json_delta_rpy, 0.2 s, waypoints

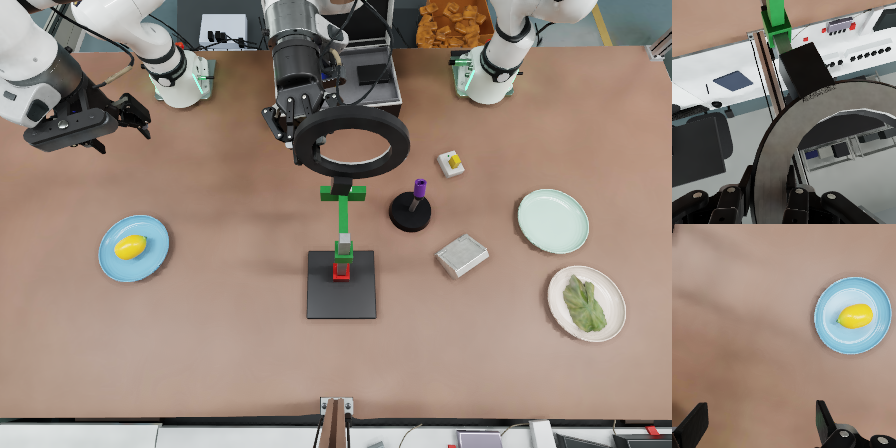R 441 -417 367, -1 1 -100, 35 -94 -1, 89. L 539 -34 472, 94 10 -34, 0 96 29, 30. Camera 820 19 943, -33 -1 -94, 0 100 -1

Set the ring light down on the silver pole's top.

{"right": {"position": {"x": -1.3, "y": 0.2, "z": -1.7}, "rotation": {"roll": -0.1, "pitch": 0.0, "yaw": 0.0}}, "left": {"position": {"x": 36.7, "y": -8.4, "z": 12.4}, "rotation": {"roll": 7.4, "pitch": -1.8, "yaw": -0.2}, "grip": 0.00}}
